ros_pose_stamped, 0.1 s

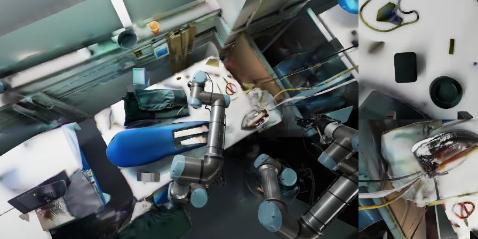R 375 -367 426, 49 -2 -87, 0 100 -2, 88. L 702 170 188, 0 0 -100, -86 -50 0, 68. Camera 391 354 1364, 12 -3 -99, -22 -98 0
right_pose: {position: {x: 0.3746, y: -0.3666, z: 0.4256}, orientation: {x: -0.001, y: 0.967, z: -0.009, w: 0.254}}
right_gripper: {position: 0.0876}
left_pose: {position: {x: 0.7024, y: 0.1697, z: 0.1881}, orientation: {x: -0.867, y: 0.498, z: 0.003, w: 0.000}}
left_gripper: {position: 0.0675}

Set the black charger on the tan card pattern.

left_pose: {position: {x: 0.7450, y: 0.1621, z: 0.1657}, orientation: {x: -0.880, y: 0.475, z: 0.003, w: 0.000}}
left_gripper: {position: 0.0670}
